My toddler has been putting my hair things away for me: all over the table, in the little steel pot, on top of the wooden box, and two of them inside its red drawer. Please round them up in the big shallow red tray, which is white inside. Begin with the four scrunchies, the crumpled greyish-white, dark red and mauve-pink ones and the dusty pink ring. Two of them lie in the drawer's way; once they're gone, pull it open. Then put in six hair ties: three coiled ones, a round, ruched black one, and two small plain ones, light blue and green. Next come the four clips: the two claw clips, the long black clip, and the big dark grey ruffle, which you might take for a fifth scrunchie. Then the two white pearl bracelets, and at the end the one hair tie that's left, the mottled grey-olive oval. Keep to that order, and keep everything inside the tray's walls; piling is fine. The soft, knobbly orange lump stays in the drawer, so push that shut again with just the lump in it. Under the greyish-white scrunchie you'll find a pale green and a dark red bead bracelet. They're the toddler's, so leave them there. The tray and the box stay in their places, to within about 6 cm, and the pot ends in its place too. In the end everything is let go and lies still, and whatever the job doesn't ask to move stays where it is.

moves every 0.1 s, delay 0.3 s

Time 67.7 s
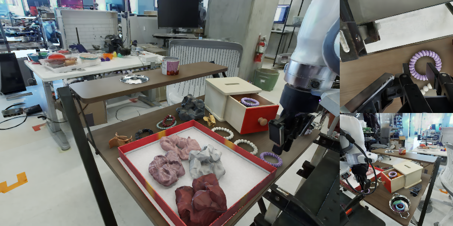C527 R577576352500600499412499452030e605411311

R500513504
R500513504
R500513504
R500513504
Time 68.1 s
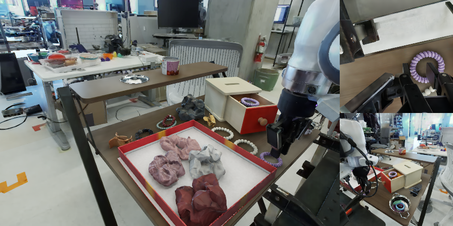C527 R577578352500600499412499452030e604413313

R500513504
R500512504
R500513503
R500513503
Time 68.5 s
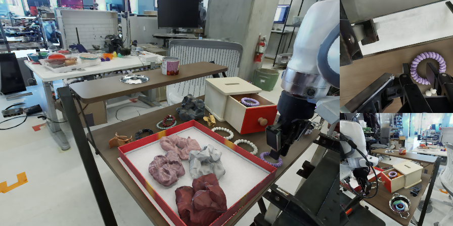C527 R577580352500600499412499452030e604414313

R500512503
R500511504
R500509504
R500508504
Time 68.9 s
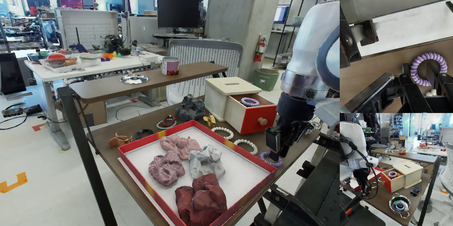C527 R577581352500600499412499452030e603415314

R500508503
R499506501
R499504500
R499504500
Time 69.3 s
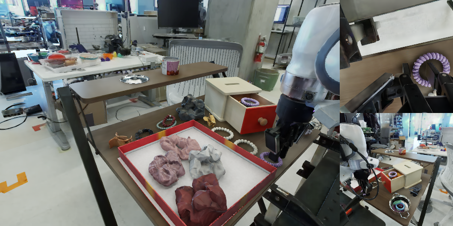C527 R577582353500600500412500452030e602416315

R500504500
R500504499
R500504499
R500504499
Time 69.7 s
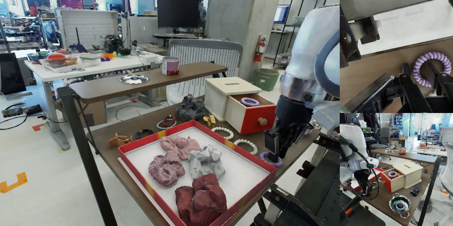C527 R577582353500600500412500452031e601417315

R500504499
R500504499
R500504499
R500504499
R500502499
R500499499
R500499499499501500469
R500499499499501500469
R500500499499501500472
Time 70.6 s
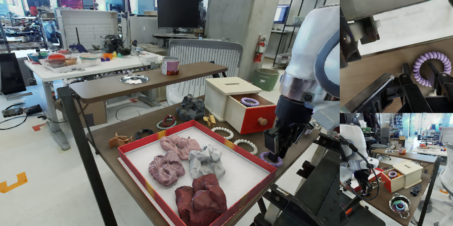C527 R577582353500600500412500452031e601417315

R501500498499501499482
R502500498499501499489
R502500498499501499490
R502500498499500499490
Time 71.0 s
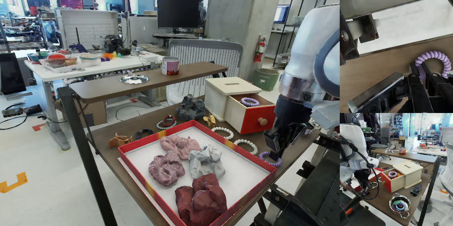C527 R576582354500600501412500453011e601417315

R502500498
R502500498
R502500498
R502500498
R502490498
R502479498
R502467498
R501454499
R501457499
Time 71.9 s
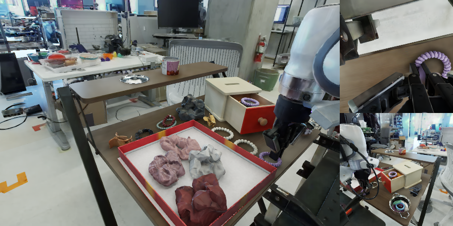C527 R576582354500600500412500453010e601416314

R501465496
R502475493
R502484492
R501487492
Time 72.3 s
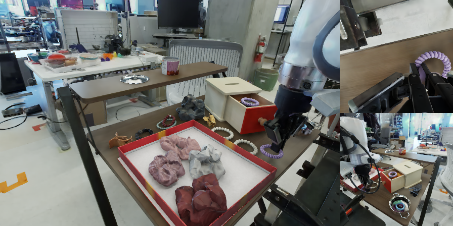C527 R576576355502600500412501453010e603412311

R501488494
R500488495
R500490497
R501493498
